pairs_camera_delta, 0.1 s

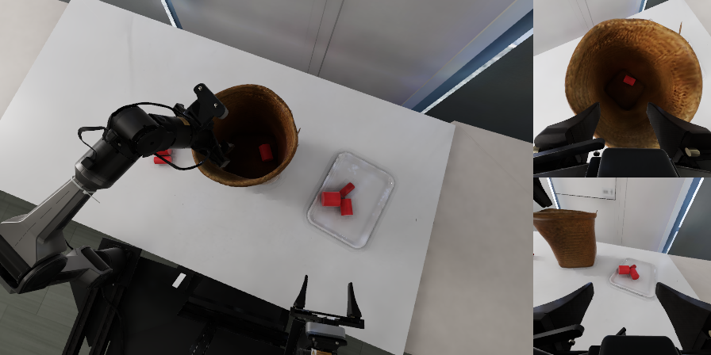R 147 260 644, 16 -87 46, 99 12 -12, 100. L -108 -94 614, 39 -10 91, 64 75 -19, 77. Camera 843, 0 -20 -98

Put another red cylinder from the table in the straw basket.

R: position x=+0 y=+0 z=+0 | L: position x=-45 y=+1 z=-5 rotation rx=-2.9 ry=-3.6 rz=-6.9 grip=+1
